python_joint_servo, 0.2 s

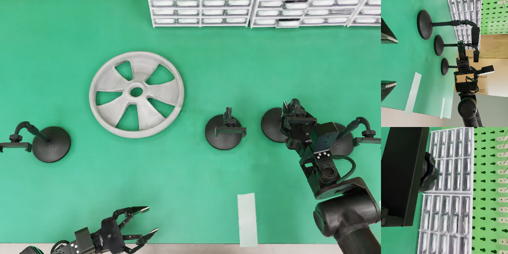R joints -32 -31 49 -59 -47 -11 -3, 681 -231 126, 95 27 -18, 27 -96 0, 16. L joints -9 60 -59 -94 41 -28 -21, 372 126 98, 45 -88 -17, -89 -46 0, 49. Camera 296 13 947, 36 3 -93, 4 -100 -1
right.servo_j([-0.559, -0.535, 0.848, -1.026, -0.824, -0.195, -0.044])
right.gripper.move(0.016)
left.servo_j([-0.153, 1.043, -1.031, -1.649, 0.718, -0.485, -0.360])
left.gripper.move(0.049)

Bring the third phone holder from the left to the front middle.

right.servo_j([-0.558, -0.559, 0.845, -1.079, -0.834, -0.171, -0.065])
right.gripper.move(0.004)
left.gripper.move(0.050)
